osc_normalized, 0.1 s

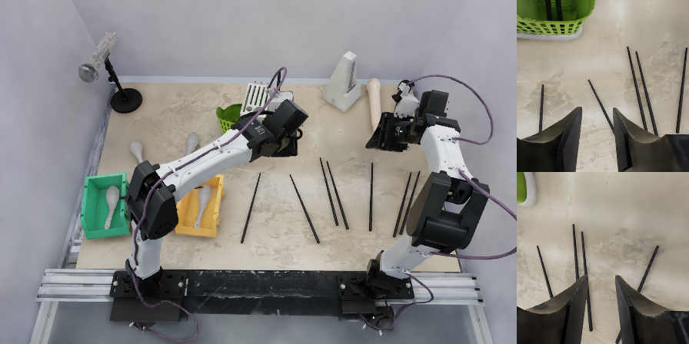R 382 -329 150, 54 37 -76, 10 -92 -38, 30. L 340 -65 195, 62 -27 -74, -12 -96 25, 30. Camera -152 11 975, 47 0 -88, 1 -100 0

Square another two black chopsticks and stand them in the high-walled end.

[-0.024, -0.053, -0.032, -0.032, 0.059, -0.030, 0.28, -0.042, -0.010, -0.050, 0.019, 0.061, 0.029, 0.29]
